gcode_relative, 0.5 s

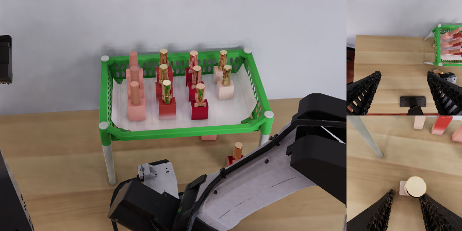R 219 56 15, 69 13 -71, 20 -98 1, 52. L 283 311 300, 47 -2 -88, 1 -100 2, 94. Camera -250 64 742, 70 -6 -71, -8 -100 0

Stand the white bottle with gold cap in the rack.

T1 G91 G1 X10.6 Y2.6 Z4.7 A-0.2 B1.2 C-1.4 S52.5
T2 G91 G1 X0.0 Y0.0 Z0.0 A0.0 B0.0 C0.0 S94.0
